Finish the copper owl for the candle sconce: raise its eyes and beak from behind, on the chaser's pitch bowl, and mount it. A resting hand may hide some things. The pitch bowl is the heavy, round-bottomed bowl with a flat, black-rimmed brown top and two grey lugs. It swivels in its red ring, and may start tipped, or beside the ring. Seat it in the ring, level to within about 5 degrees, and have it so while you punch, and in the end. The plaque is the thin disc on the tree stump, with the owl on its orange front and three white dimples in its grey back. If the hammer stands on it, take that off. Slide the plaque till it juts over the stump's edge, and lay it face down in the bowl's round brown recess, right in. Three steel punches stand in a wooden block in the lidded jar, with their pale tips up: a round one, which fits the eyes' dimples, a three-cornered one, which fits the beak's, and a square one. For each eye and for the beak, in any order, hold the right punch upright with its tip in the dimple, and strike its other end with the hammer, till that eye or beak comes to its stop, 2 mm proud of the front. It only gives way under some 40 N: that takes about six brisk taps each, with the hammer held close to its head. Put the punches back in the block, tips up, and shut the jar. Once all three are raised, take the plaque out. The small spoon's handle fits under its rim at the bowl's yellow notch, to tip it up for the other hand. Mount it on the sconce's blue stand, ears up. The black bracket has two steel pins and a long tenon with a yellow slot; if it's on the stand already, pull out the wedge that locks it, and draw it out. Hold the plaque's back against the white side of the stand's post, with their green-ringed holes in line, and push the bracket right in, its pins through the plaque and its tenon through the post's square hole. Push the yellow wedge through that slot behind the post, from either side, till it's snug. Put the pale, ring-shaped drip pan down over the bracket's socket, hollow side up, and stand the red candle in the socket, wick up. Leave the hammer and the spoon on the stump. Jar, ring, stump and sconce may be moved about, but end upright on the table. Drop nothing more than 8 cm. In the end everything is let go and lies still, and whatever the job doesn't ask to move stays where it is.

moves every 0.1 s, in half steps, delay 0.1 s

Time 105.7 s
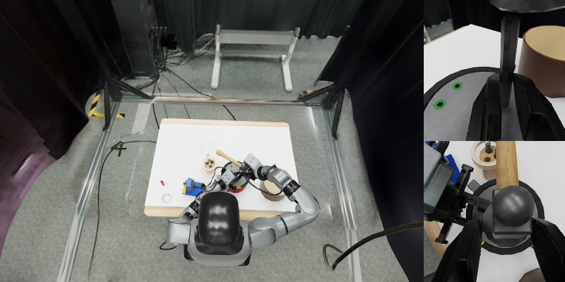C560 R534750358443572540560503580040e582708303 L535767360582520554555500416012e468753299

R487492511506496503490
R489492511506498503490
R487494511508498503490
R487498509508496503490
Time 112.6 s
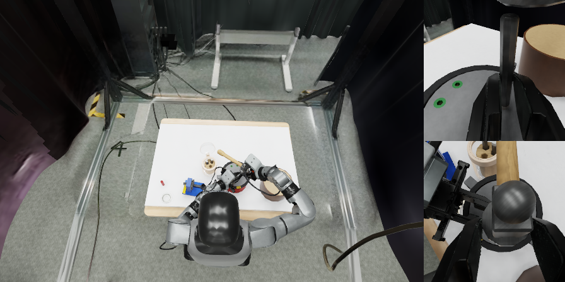C560 R536751358444572541562503579040e582714302 L535768360582520554555500417012e468753299

R487478509508496505490
R487478509508496505490
R487478509510496503490
R487478509510496503490
R487478507508496505490
R485478507508494505490
R487478507508494505490
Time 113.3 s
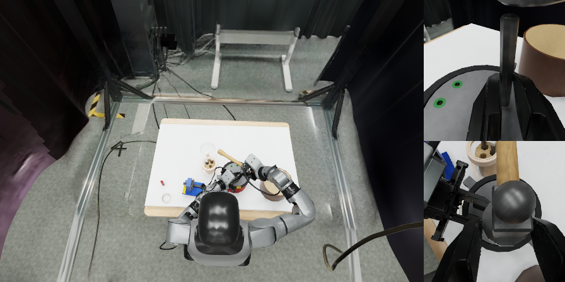C560 R536751358445572541562503578040e582714302 L535768360582520554555500417012e468753299

R487478509508496505490
R487478509510496503490
R489478509510496503490
R487478509508496503490
R487478509508496503490
R489478509508496503490
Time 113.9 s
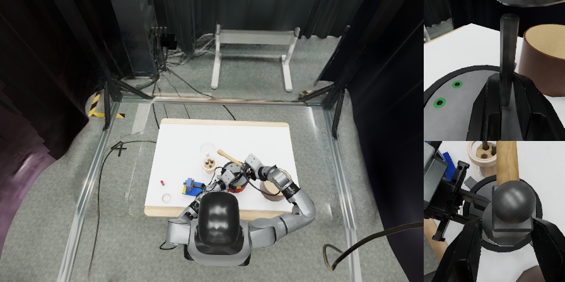C560 R536751358444572541562503579040e582714302 L535768360582520554555500417012e468753299

R489480507508496505490
R487480507508496505490
R489478509510496505490
R487476511510496503490
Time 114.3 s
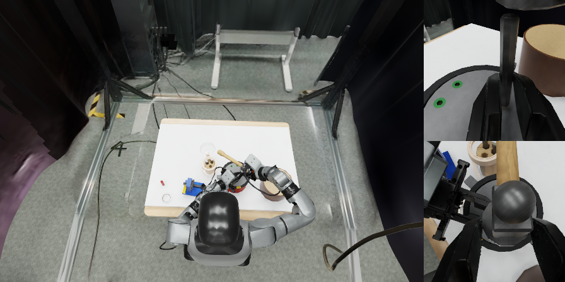C560 R536751358444572541562503579040e582714302 L535768360582520554555500417012e468753299

R487476511510496503490
R487478509510496503490
R489480507508496505490
R487478507508496505490
